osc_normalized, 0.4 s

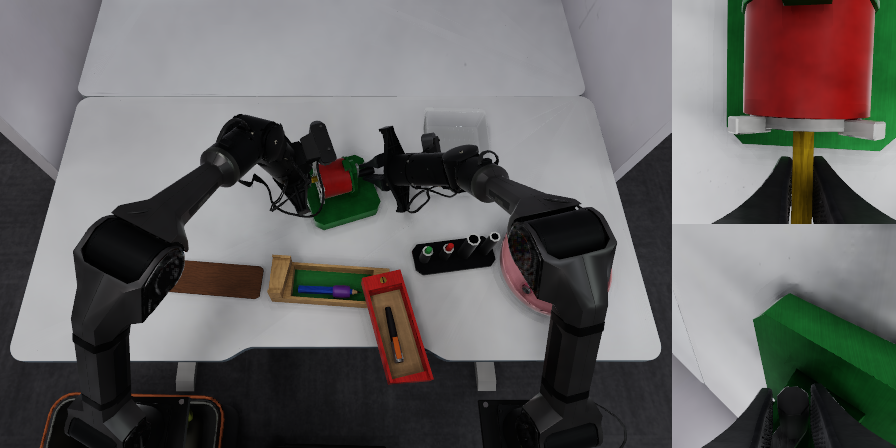R 475 -66 67, 37 65 -66, -73 -23 -64, 20. L 431 62 98, 20 -23 -95, -94 -31 -12, 10. Camera -4 -4 876, 41 0 -91, 0 -100 0

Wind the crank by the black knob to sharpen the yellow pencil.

[-0.005, 0.002, -0.001, 0.003, 0.003, 0.005, 1.00, 0.006, -0.015, 0.008, -0.013, -0.006, -0.001, 1.00]
